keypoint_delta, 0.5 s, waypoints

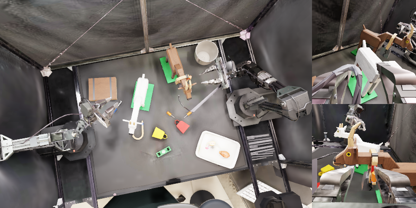R 231 1120 300, -97 12 -23, -23 -5 97, 35. L -194 1109 183, 69 27 67, 72 -30 -62, 42. Camera 1346, 1 99 15, 100 -1 0

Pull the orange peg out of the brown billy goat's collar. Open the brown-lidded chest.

R490537539510510486504516475 L505522502462546526453540499
